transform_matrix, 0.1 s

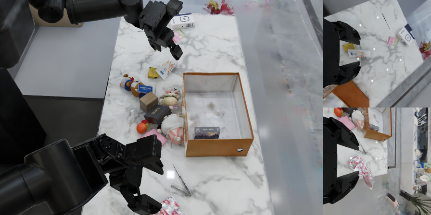R 375 -270 186, 62 0 -79, 0 -100 0, 79. L 366 341 87, 18 29 -94, 85 -53 0, 66. Camera 385 -550 911, -3 60 -80, 100 5 0
right matrix: 0.788 0.001 0.616 0.375 0.002 -1.000 -0.001 -0.270 0.616 0.002 -0.788 0.186; gripper: 0.079
left matrix: 0.499 0.848 0.181 0.366 0.797 -0.530 0.289 0.341 0.341 0.000 -0.940 0.087; gripper: 0.066

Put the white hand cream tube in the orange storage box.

right matrix: 0.784 -0.002 0.621 0.367 -0.001 -1.000 -0.003 -0.282 0.621 0.002 -0.784 0.187; gripper: 0.082
left matrix: 0.498 0.848 0.182 0.367 0.796 -0.530 0.291 0.342 0.343 0.000 -0.939 0.088; gripper: 0.065
